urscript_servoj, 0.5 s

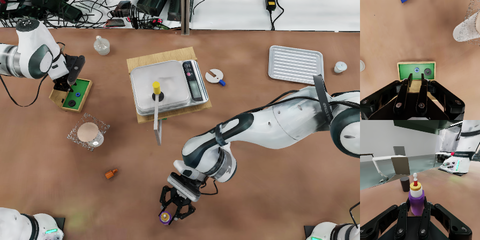R joints 17 51 48 -122 59 144 -146, 66 60 48, -75 53 -40, 58 81 -1, 41. L joints 4 20 -8 -121 5 141 95, 576 488 95, 0 1 -100, -98 21 1, 30. Camera 3 0 1023, 42 2 -91, 3 -100 -1
servoj([0.2899, 0.8824, 0.8406, -2.1350, 1.0357, 2.5113, -2.5405]) # right
rq_move(137) # right
servoj([0.0618, 0.3437, -0.1430, -2.1146, 0.0937, 2.4612, 1.6501]) # left
rq_move(169) # left

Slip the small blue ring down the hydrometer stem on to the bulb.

rq_move(255) # right
servoj([0.0635, 0.3742, -0.1370, -2.0923, 0.0976, 2.4693, 1.6298]) # left
rq_move(170) # left
